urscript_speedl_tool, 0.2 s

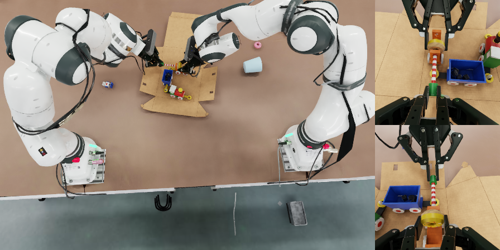R -50 1085 671, -69 72 10, 15 0 99, 40. L -158 1077 686, 56 82 -7, -12 0 -99, 16. Camera 1139, -1 95 31, 100 1 0

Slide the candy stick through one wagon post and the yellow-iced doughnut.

speedl(in_tool([0.003, 0.003, 0.009, 0.00, 0.00, 0.00]), a=5) # right
rq_move(139) # right
speedl(in_tool([0.000, 0.000, 0.000, 0.00, 0.00, 0.00]), a=5) # left
rq_move(254) # left
